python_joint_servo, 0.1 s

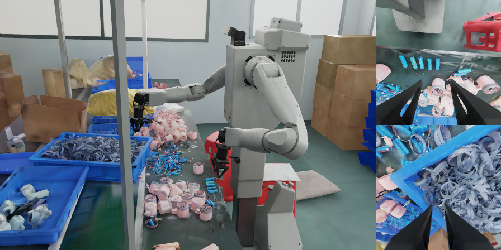R joints -40 -39 45 84 43 21 84, 662 -238 199, 17 3 -99, 63 77 13, 25. L joints -2 68 -54 -136 -73 -17 70, 225 215 113, 16 0 -99, -6 100 -1, 59. Camera 546 1735 947, -10 -93 -34, -99 11 0
right.servo_j([-0.706, -0.675, 0.791, 1.472, 0.753, 0.363, 1.460])
right.gripper.move(0.025)
left.servo_j([-0.039, 1.196, -0.934, -2.378, -1.269, -0.303, 1.214])
left.gripper.move(0.059)

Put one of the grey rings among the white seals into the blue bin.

right.servo_j([-0.628, -0.746, 0.760, 1.563, 0.732, 0.264, 1.464])
right.gripper.move(0.027)
left.gripper.move(0.060)
